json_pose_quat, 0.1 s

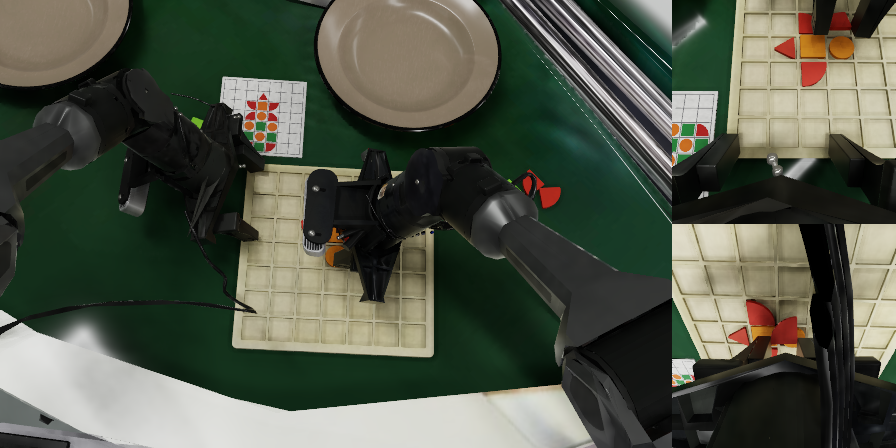R 302 -18 35, 3 33 -95, -99 -8 -6, 24. L 344 99 22, 4 -50 -86, -100 -9 0, 76. Camera -7 -1 865, 37 0 -93, 12 -99 5
{"right": {"position": [0.302, -0.018, 0.035], "rotation": [0.131, -0.729, 0.664, 0.101], "gripper": 0.024}, "left": {"position": [0.344, 0.099, 0.022], "rotation": [0.177, 0.712, -0.652, 0.190], "gripper": 0.076}}

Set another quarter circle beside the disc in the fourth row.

{"right": {"position": [0.302, -0.018, 0.034], "rotation": [0.131, -0.729, 0.664, 0.103], "gripper": 0.011}, "left": {"position": [0.337, 0.101, 0.007], "rotation": [0.187, 0.720, -0.646, 0.172]}}
